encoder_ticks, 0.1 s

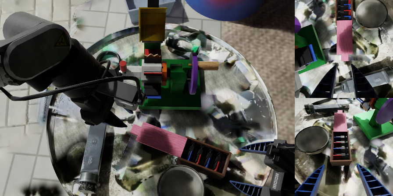R joints 0 -83 23 -123 69 -32 25, 288 -169 69, 26 72 -64, 94 -34 0, 74. L joints -81 61 -76 -86 -61 -66 -15, 384 94 107, -16 -47 -87, -95 33 0, 31. Camera 126 34 797, 41 1 -91, 3 -100 0
2053,1103,2309,646,2830,1683,2332,74,1131,2744,1184,1071,1353,1293,1877,31

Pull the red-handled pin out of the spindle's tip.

2067,1078,2285,628,2812,1686,2336,74,1119,2758,1195,1062,1368,1286,1864,30
